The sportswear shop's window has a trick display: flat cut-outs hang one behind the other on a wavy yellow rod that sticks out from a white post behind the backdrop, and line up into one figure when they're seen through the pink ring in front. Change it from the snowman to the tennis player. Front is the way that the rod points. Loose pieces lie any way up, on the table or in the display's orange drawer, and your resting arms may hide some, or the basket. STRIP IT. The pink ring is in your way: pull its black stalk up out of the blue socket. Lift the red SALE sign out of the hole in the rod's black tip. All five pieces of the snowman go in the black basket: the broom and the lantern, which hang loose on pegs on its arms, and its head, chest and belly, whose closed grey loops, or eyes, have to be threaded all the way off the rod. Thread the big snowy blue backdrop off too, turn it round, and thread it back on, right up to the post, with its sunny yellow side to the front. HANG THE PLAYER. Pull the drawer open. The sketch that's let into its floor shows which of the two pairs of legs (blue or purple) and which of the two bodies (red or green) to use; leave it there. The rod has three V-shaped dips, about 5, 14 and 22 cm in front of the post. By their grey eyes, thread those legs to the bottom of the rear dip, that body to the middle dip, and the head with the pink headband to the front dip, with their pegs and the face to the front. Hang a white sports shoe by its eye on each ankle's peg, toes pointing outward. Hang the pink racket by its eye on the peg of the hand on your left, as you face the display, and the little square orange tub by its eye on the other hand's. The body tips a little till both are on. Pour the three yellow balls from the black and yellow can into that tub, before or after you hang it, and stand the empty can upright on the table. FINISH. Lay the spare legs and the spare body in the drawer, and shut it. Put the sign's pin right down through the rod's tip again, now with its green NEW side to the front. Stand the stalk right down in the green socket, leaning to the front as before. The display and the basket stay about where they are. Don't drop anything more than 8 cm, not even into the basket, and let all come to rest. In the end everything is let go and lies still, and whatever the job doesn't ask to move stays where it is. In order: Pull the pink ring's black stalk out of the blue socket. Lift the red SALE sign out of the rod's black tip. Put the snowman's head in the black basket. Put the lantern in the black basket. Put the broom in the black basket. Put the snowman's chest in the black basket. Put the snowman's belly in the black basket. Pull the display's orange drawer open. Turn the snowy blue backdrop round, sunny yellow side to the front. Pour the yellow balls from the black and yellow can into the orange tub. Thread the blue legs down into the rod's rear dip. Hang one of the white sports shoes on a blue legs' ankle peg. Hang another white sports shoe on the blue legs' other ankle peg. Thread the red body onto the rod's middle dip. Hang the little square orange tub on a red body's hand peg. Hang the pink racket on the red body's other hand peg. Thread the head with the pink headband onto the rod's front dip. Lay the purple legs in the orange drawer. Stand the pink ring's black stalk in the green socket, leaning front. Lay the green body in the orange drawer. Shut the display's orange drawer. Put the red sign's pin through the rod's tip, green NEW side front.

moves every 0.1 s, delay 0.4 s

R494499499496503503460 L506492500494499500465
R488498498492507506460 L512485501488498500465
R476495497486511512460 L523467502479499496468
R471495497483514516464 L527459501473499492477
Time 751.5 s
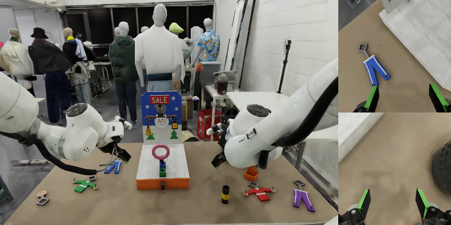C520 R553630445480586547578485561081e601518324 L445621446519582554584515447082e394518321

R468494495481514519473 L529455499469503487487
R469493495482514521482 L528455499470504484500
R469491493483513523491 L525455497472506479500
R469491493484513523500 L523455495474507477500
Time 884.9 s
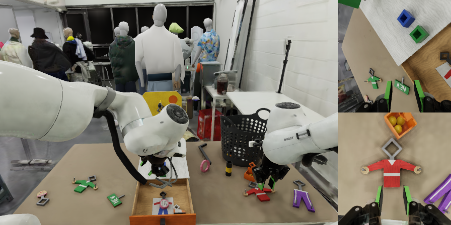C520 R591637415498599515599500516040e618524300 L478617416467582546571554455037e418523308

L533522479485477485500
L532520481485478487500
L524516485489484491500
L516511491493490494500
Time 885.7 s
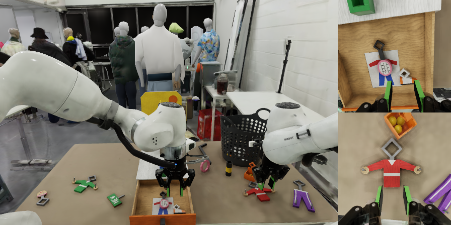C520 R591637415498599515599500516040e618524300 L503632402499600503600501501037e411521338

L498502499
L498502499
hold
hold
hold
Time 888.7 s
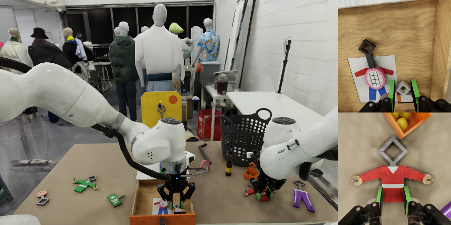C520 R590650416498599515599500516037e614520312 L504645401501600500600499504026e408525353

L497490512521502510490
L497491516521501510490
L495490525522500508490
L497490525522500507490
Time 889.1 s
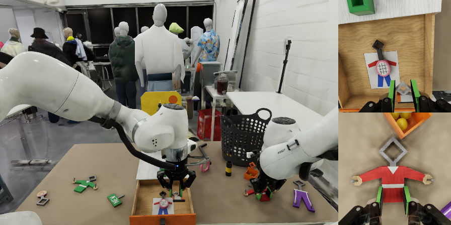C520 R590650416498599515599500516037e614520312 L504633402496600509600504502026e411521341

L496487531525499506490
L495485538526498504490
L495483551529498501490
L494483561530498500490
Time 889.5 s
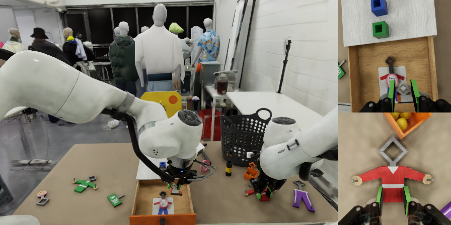C520 R590650416498599515599500516037e614520312 L502629408483592535599517503026e412521337

L496485565531500498490
L499487566530502496490
L501488565531506495490
L502490564531509495490
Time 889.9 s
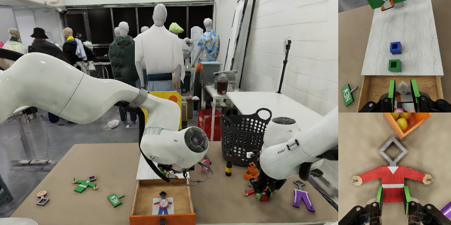C520 R590650416498599515599500516037e614520312 L499622423476571566597521513026e412522342

L504494556528511495490
L504496549525511495490
L504496533518509497490e507513520
L504498522512506498490e507510513
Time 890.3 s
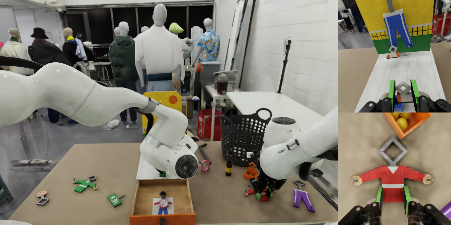C520 R590650416498599515599500516037e614520312 L496614454481531593598509517026e413527357

L504499509505503499490
L503500503
L501503500
hold
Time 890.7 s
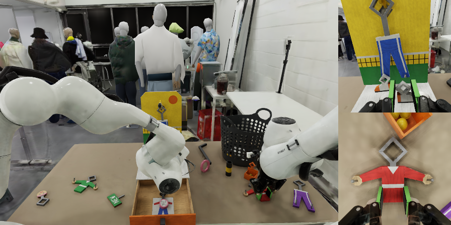C520 R590650416498599515599500516037e614520312 L496612471494502600600501506026e414533368

hold
hold
hold
L502501506
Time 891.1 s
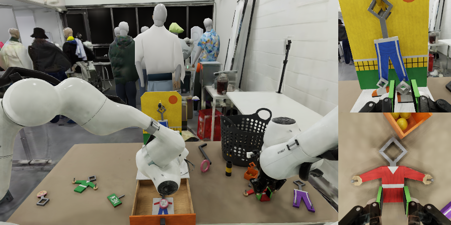C520 R590650416498599515599500516037e614520312 L497612473496498600600500504026e415534369

L502502511
L502502515
L501502514499500500490
L501501511
L501501510
L501502509
L501502508
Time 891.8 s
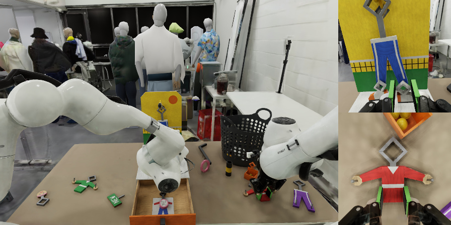C520 R590650416498599515599500516037e614520312 L497612476496498600600500504026e415535371

L500503505
L499505502
L496505500
L493503500
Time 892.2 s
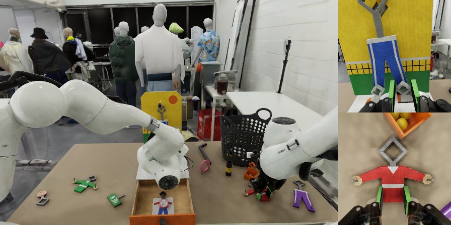C520 R590650416498599515599500516037e614520312 L497613480496498600600500504026e415537373

L494501499
L497500499
hold
hold
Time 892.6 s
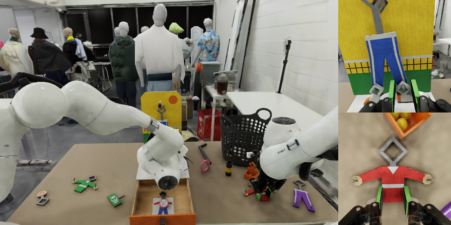C520 R590650416498599515599500516037e614520312 L496614481496498600600500504026e415538374

hold
L500500500500500499514
L500500500500500499511
L500500500500500500511
hold
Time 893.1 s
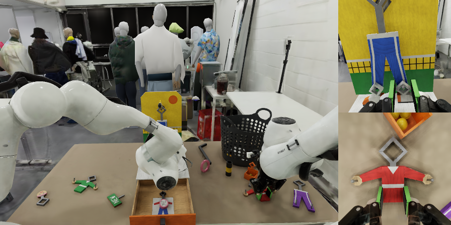C520 R590650416498599515599500516037e614520312 L495615481496498600600500504026e415537374

L500500488
L500501476
L495497469500500507500
L490493472500500513500
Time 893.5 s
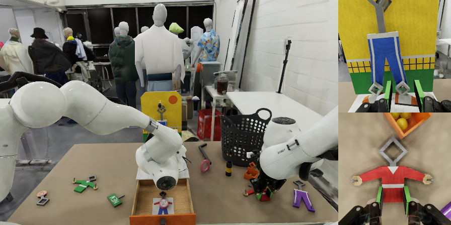C520 R590650416498599515599500516037e614520312 L495615481496498600600500504037e415537373

L481489483499502523500
L477487489498503531500
L473485492498503533500
L475485491499503533500
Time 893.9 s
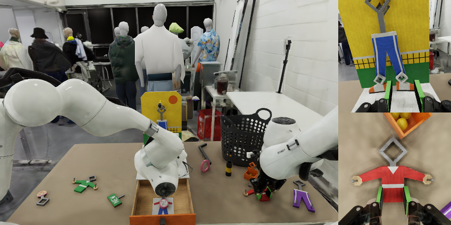C520 R590650416498599515599500516037e614520312 L495614472497498600600507503037e415533368

L478487490499503533500
L477488491499502533500
L479488493500503533500
L480489492501503533500
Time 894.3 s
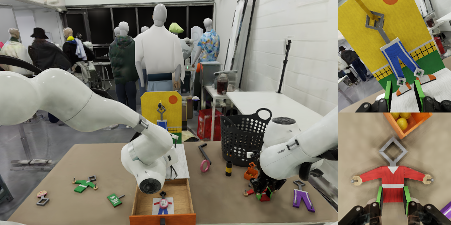C520 R590650416498599515599500516037e614520312 L485609467502500600587550499037e411525354

L481491493501503533500
L481491493501503533500
L482491494501503533500
L482492494502503533500
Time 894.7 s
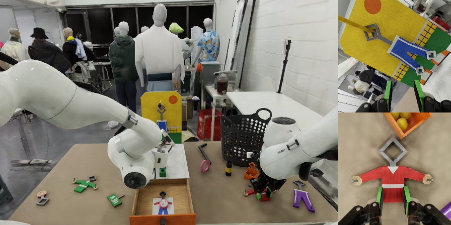C520 R590650416498599515599500516037e614520312 L477604464505503600557582495037e409521341

L485493494502503533500
L485494495502503533500
L486494496502503533500
L486495496503503533500
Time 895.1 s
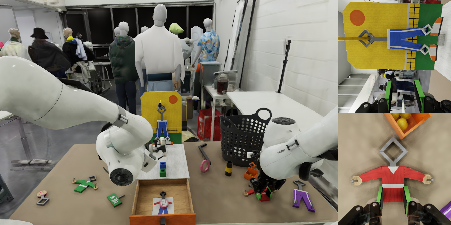C520 R590650416498599515599500516037e614520312 L469600460508505600505600495037e408519328

L487496496503503533500
L488496496503503533500e497501489
L489497497502503533500e497501491
L489498498503503533500
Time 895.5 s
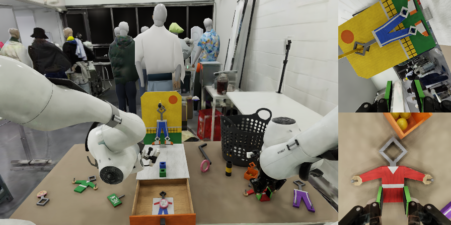C520 R590650416498599515599500516037e614520312 L462597458509507599456590498037e408519320

L489498499503503533500
L491498498503503533500
L492500499503502533500
L492501499503502533500
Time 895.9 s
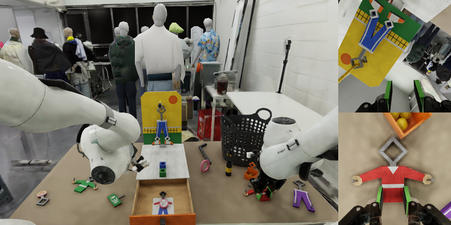C520 R590650416498599515599500516037e614520312 L457596457510508599418557504037e408520316

L492502500503502533500
L492501500503503533500
L493501501503503533500
L493503501503502533500
